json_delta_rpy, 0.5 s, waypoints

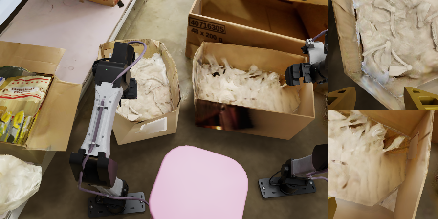R 270 -356 308, 48 -1 -88, 1 -100 2, 94. L 290 250 283, 40 4 -92, -5 -100 -6, 44. Camera -310 177 1145, 51 -6 -86, -11 -99 0

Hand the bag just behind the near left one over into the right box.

{"left": {"position": {"x": 59.3, "y": -12.5, "z": -98.1}, "rotation": {"roll": 4.4, "pitch": 24.4, "yaw": -24.6}, "grip": 0.28}}
